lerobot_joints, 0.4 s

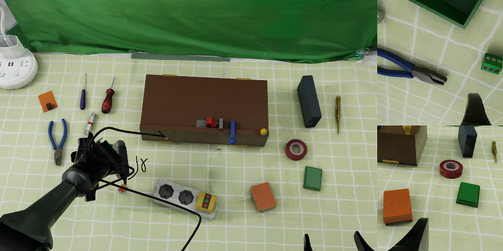R joints 4 1 1 2 22 -4, 176 -286 136, 92 8 -38, 11 -99 5, 100. L joints -23 97 -57 32 62 36, 299 293 78, 10 44 -89, -94 -24 -23, 40. Camera 11 9 1027, 42 3 -91, 7 -100 0
{"right_j1.pos": 4.0, "right_j2.pos": 1.4, "right_j3.pos": 1.1, "right_j4.pos": 2.0, "right_j5.pos": 22.5, "right_j6.pos": -4.4, "right_grip.pos": 100, "left_j1.pos": -22.5, "left_j2.pos": 96.9, "left_j3.pos": -57.5, "left_j4.pos": 31.8, "left_j5.pos": 61.6, "left_j6.pos": 36.2, "left_grip.pos": 40}

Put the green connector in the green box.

{"right_j1.pos": 4.0, "right_j2.pos": 1.4, "right_j3.pos": 1.1, "right_j4.pos": 2.0, "right_j5.pos": 22.5, "right_j6.pos": -4.4, "right_grip.pos": 100, "left_j1.pos": -23.6, "left_j2.pos": 102.9, "left_j3.pos": -62.3, "left_j4.pos": 33.7, "left_j5.pos": 66.4, "left_j6.pos": 39.7, "left_grip.pos": 39}
